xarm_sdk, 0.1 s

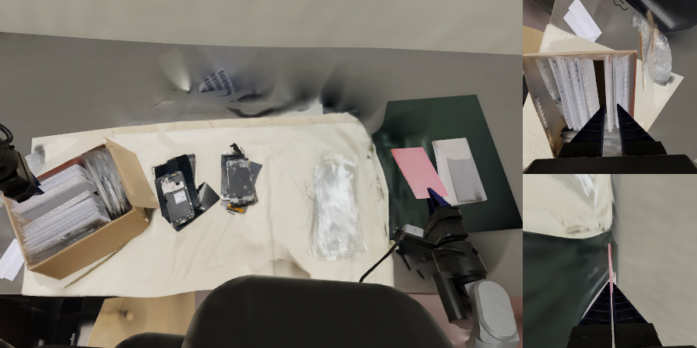R 403 -410 80, 93 14 -35, 35 3 94, 5. L 338 574 118, -8 14 -99, 82 57 1, 24. Camera 146 8 871, 33 2 -94, 6 -100 0
right.set_servo_cartesian([403.0, -410.3, 80.3, 110.3, -1.0, 98.4])
right.set_gripper_position(40)
left.set_servo_cartesian([337.9, 574.4, 118.1, 179.3, -9.1, 125.2])
left.set_gripper_position(195)

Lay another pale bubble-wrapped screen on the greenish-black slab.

right.set_servo_cartesian([403.4, -411.3, 80.9, 110.2, -1.0, 98.3])
right.set_gripper_position(0)
left.set_servo_cartesian([337.0, 572.4, 116.0, 179.6, -9.0, 125.0])
left.set_gripper_position(194)
